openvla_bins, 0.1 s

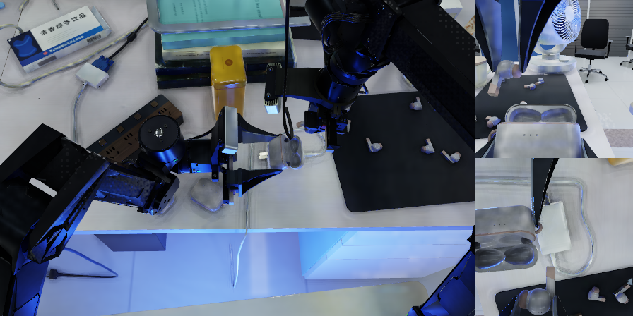R 119 -56 629, -17 42 89, 8 -89 44, 23. L 60 -6 662, 100 -2 -1, 1 89 -45, 59. Camera 688, 3 -44 -90

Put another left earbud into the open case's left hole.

126 130 130 127 127 125 48 128 128 128 128 128 128 55
